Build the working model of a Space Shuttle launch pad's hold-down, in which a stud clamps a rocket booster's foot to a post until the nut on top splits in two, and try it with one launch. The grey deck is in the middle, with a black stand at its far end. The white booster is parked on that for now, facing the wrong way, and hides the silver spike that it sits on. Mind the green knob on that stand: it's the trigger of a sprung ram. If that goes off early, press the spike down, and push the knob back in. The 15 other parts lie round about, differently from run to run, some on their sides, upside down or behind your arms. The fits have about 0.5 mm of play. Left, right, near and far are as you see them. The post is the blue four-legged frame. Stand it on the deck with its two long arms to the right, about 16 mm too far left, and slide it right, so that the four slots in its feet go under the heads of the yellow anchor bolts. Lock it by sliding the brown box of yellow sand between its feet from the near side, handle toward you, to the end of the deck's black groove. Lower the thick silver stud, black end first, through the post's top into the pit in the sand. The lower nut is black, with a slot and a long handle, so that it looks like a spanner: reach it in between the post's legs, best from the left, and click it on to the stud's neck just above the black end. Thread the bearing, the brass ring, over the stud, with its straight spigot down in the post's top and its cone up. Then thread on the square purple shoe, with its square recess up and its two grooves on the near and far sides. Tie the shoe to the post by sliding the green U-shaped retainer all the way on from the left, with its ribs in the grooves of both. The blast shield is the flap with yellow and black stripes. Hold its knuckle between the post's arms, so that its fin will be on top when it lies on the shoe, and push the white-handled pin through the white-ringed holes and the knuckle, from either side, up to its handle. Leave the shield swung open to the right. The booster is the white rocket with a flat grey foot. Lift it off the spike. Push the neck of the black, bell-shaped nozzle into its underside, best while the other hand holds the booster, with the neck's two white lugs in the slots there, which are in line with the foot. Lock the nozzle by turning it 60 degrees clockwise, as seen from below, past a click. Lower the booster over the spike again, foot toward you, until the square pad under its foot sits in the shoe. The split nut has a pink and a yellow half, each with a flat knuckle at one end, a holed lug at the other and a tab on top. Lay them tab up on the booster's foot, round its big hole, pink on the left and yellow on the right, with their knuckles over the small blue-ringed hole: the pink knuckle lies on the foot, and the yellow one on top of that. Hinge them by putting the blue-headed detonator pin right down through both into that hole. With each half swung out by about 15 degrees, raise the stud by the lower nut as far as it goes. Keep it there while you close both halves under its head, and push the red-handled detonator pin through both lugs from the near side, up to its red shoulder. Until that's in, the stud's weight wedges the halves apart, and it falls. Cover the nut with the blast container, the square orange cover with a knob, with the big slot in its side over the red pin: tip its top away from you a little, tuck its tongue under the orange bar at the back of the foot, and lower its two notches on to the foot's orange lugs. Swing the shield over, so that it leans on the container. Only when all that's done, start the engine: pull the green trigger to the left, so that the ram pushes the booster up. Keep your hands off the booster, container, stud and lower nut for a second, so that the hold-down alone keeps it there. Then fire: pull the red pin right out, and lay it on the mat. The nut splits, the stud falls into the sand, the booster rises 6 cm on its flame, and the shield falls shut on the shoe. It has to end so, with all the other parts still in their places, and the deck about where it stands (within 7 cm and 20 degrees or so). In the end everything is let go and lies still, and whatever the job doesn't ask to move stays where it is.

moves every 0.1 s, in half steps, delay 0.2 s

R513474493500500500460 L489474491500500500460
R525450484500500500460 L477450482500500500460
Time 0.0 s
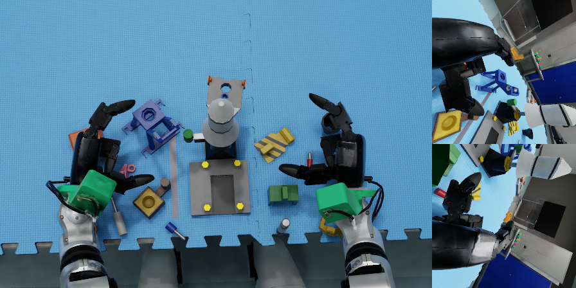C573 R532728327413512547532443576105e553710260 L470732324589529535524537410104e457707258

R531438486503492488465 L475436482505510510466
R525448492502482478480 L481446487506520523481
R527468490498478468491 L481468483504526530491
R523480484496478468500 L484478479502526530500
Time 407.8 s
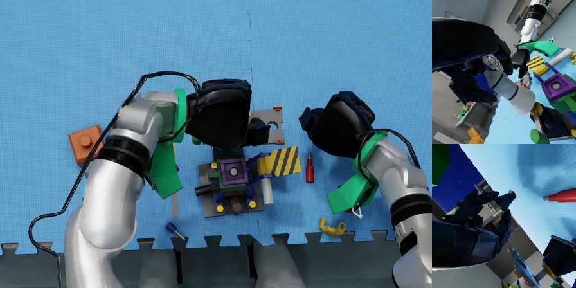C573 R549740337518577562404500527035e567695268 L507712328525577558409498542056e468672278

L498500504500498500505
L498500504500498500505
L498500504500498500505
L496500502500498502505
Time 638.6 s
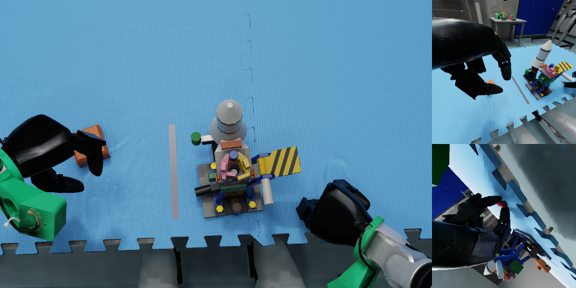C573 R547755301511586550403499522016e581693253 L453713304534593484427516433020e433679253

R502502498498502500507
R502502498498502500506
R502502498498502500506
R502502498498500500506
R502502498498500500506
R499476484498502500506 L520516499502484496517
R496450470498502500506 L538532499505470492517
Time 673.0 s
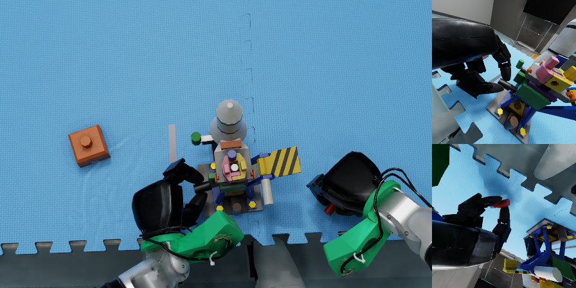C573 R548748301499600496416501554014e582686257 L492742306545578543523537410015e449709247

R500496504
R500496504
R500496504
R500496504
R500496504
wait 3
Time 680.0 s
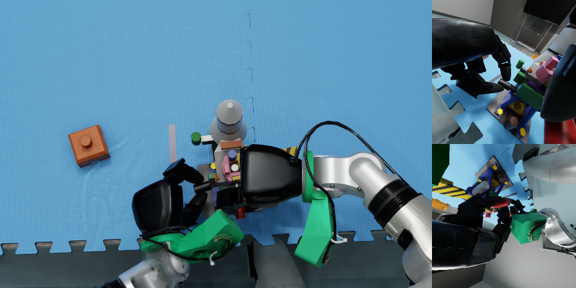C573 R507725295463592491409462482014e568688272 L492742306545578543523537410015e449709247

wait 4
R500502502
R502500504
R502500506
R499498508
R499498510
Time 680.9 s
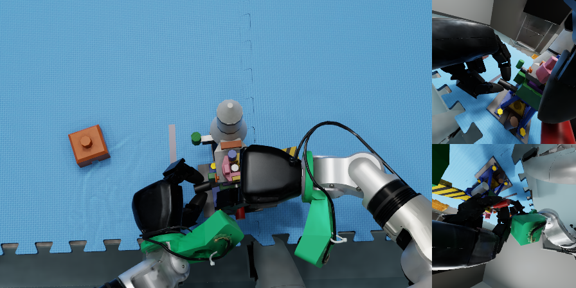C573 R507725295463592490410461482014e567688272 L492742306545578543523537410015e449709247

R499498510
R499496510
R499496508
R499496508
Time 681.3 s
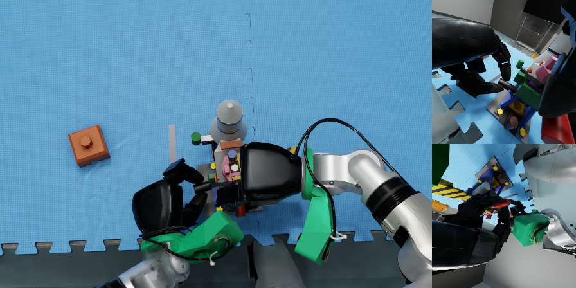C573 R507726296463592490410461482014e566688273 L492742306545578543523537410015e449709247

R499496508
R499496508
R500496506
R500496506
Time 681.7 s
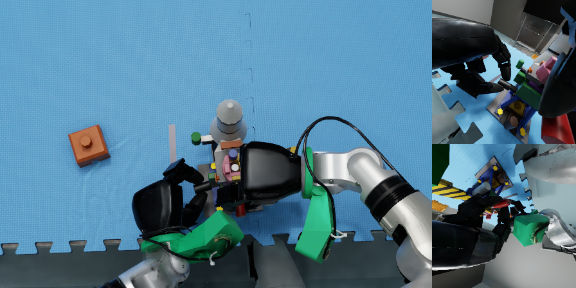C573 R507726296463592489410461482014e566688273 L492742306545578543523537410015e449709247

R500494506
R500494506
R500496506
R500496506
R500496506
R500496506
R500496506
R500494506
R500494506
R500492506
R500490506
R500490506
R500490506
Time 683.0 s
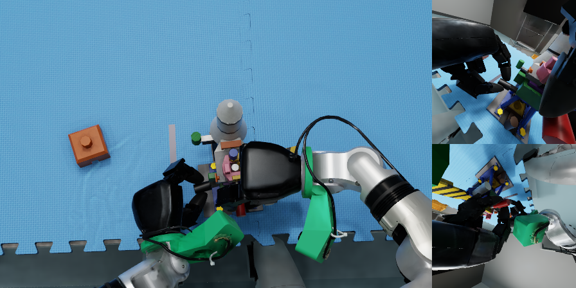C573 R507726296463592489410462481014e566688273 L492742306545578543523537410015e449709247

R500490504
R500492504
R500492506
R498494504
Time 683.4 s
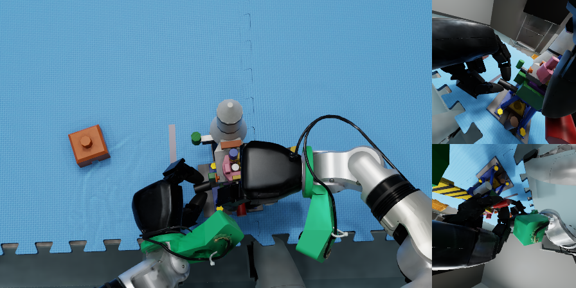C573 R507725296464593489409462481014e566688273 L492742306545578543523537410015e449709247

R498494504
R498494506
R498494504
R498494504
R498494504
R498494506
R498494504
R500494504
R497494508
R497494510
R499496510
R499498508
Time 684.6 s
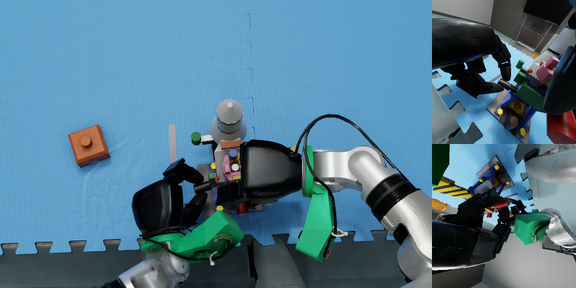C573 R507725297463592490409462481014e566688274 L492742306545578543523537410015e449709247

R498498506
R500498506
hold
hold
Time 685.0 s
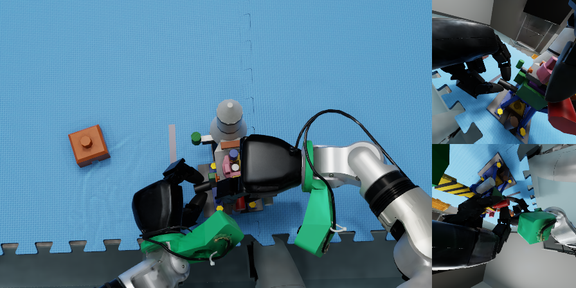C573 R507724299463592490409462482014e565687274 L492742306545578543523537410015e449709247

hold
hold
R498500502
R498500504
R498500506
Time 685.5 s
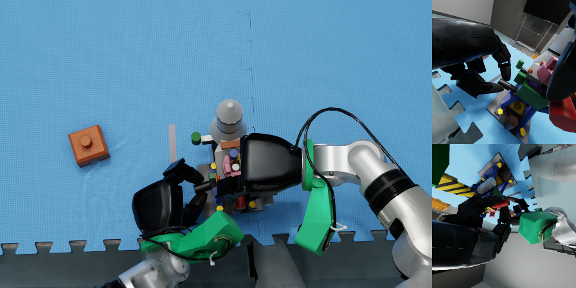C573 R507724299463592490409462482014e564687275 L492742306545578543523537410015e449709247

R500500504
hold
hold
hold
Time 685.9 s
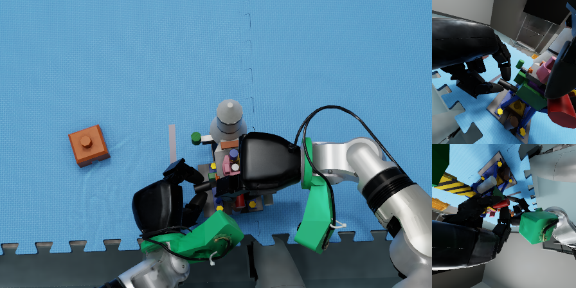C573 R507724300463592490410461482014e564687275 L492742306545578543523537410015e449709247

hold
R500500502498500500520 L500502500
R500500502498500500520 L498504498
R500500502500500500515 L498504498
R500502498500500500509
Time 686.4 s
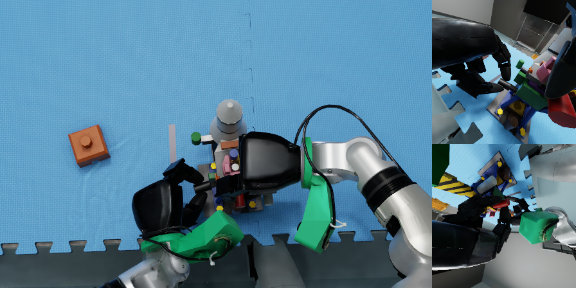C573 R507724300463592490410461482016e563687275 L492742306545578543523537410015e449709247

R500502496498500500507
R500502496498498500506
R500502494498498500506
R502502496498500500506
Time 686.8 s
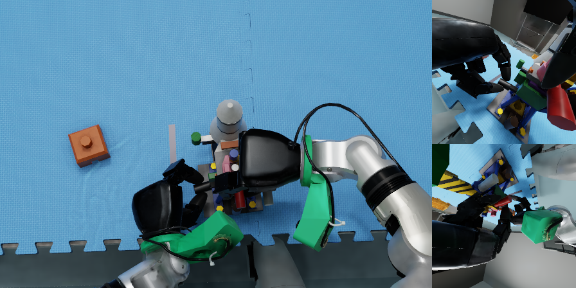C573 R506724301462592491410461482021e563687276 L492743306545578544524537410015e449709247

R500502496500500500505
R502504496498500500505
R502504494498500500505
R502504494498500500505
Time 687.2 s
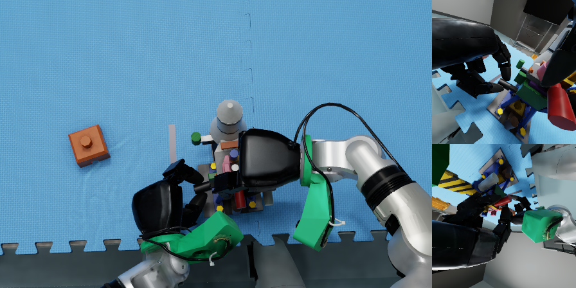C573 R506724301462592491410461482022e563687276 L492743306545578544523537410015e449709247

R502504494498498500505
R502504496498498500505
R502504496498500498505
R502504496498500498505
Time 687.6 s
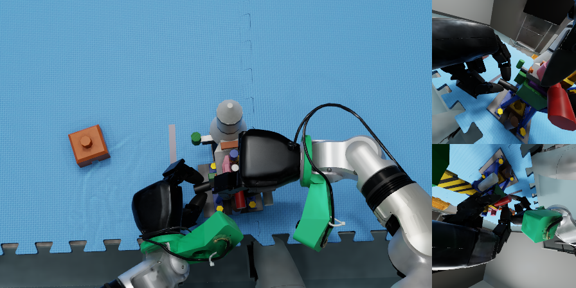C573 R506724301462592491410461482022e563687276 L492743306545578544523537410015e449709247

R500502496498500500505
R500502496
R500502496 L500500500498500500529
R500502494 L500500500498500500529
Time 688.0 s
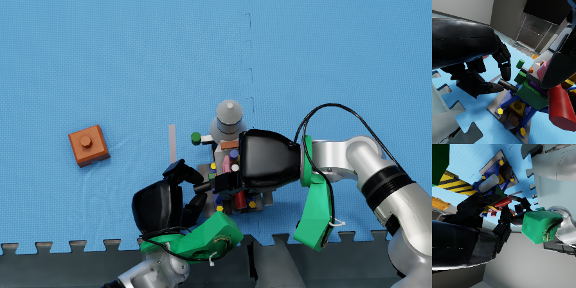C573 R507724301463592491409462482022e563687276 L492743306545578544523537410015e449709247

R500502494 L500500500500500500520
R500502494 L502498502500500500515
R500502494 L502496502502500498510
R500502494 L502496504502500498508
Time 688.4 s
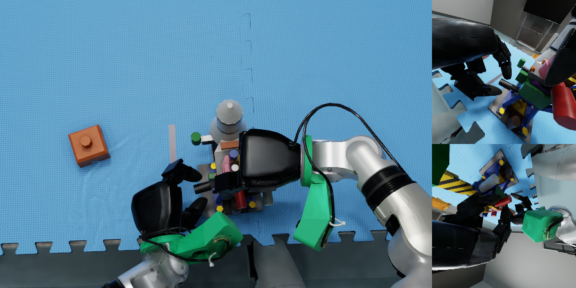C573 R506724301462592491409461482022e563687276 L492743306545579543523536410028e449709246

R500502494 L502494504502500498507
R500502496 L502494504502500498506
R500502496 L504492504502500498505
R500502496 L504492504502500498505
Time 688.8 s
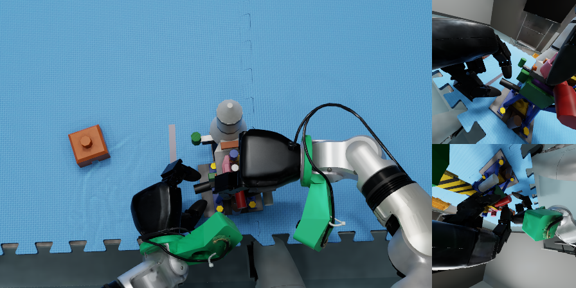C573 R506724301462592491410461482022e563687276 L491744306544579542523536409032e449709246

R500502494 L504492504502500498505
R500502494 L504492504502500498505
R500502494 L504492504502500498505
R502502496 L504494504502500498505
R500502496 L502494504502500498505
R502502496 L500496502502500500505
R500502494 L500496502500500500505
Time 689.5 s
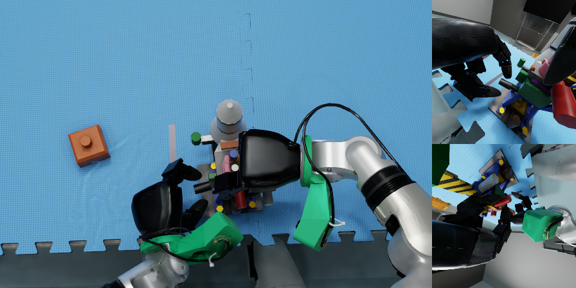C573 R506724301462592491410461482022e563687276 L492743306545579543523536410032e449709246

R500502494 L500496502500500500505
R500502494 L500498502500500500505
R502502496 L500500502500498498505
R502502496 L500500502500498498505
R502502496 L498500502500498500505
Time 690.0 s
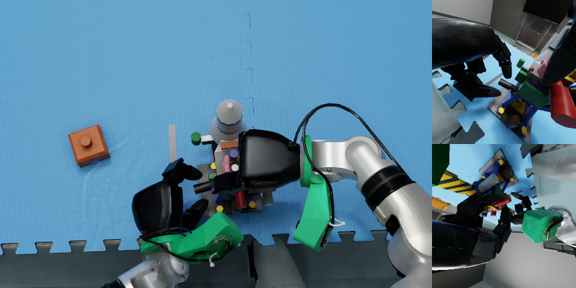C573 R506724301462592491410461482022e563687276 L492743306545579543523536410032e449709247

R502502496 L498500502500500500505
R500502496
R500502496
R500502496
hold
R512474499 L485476487500500500540
R524448502 L472452474500500500540
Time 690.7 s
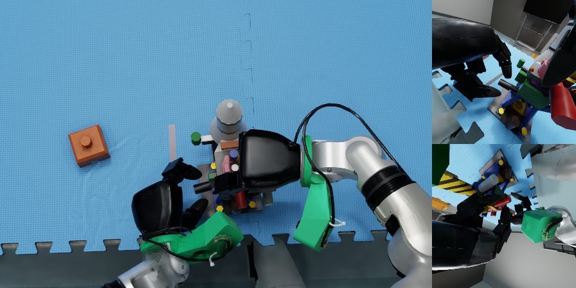C573 R506724301463592491410461482022e564686275 L492743306545578543523536410033e448709246

R544450503492510499500 L467462482501510512539
R552466502486522497500 L474482498504520524527
R562480503482530497500 L471502510503524534518
R562484503480534497500 L469508510505526536512
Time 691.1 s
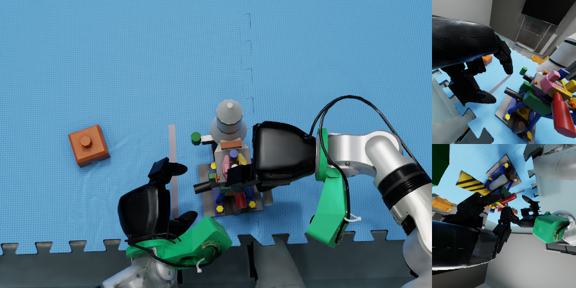C573 R513718302464593491408463487022e568683274 L486738304542580542519538409064e443705245

R564488505480536497500 L467512512505526536509
R566490505478536496500 L465510511505526536507
R568492505478536494500 L465510513505526536506
R572490505478536494500 L461510513505526538506
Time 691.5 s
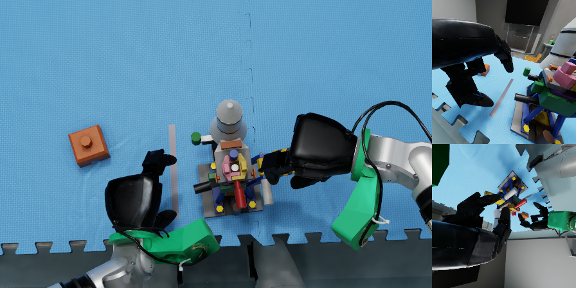C573 R525715304466593489406467511022e576679268 L480738306530587539496542409073e439698248

R570492505480536495500 L463512513505526538505
R574492508480538495500 L459510513505526540505
R574492508480538495500 L459510513505526538505
R574494506478538494500 L461510513505526538505
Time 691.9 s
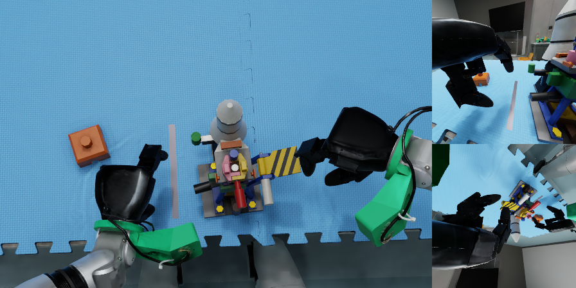C573 R538713306467593486410473535022e581675263 L474739309517591538472541413074e436693251

R570496505480534495500 L459510515505524538505
R566496507482532495500 L457508517505524540505
R542500503488520497500 L455508517505524540505
R522502500492512497500 L455508517507524541505
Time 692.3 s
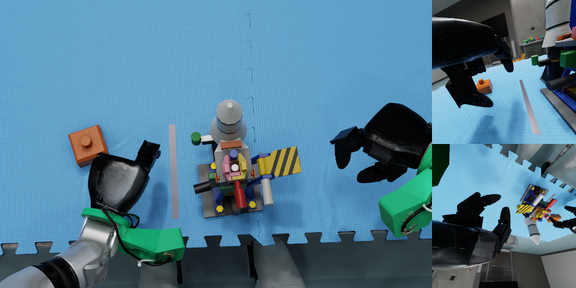C573 R550711307467593483418481554023e584672259 L468740311503592539450535421075e435689253

R510504497496504498500 L453508517507524541500
R510504497 L453508517505524540500
R508504497 L451508516505524540500
R506504496 L450508518505524540500
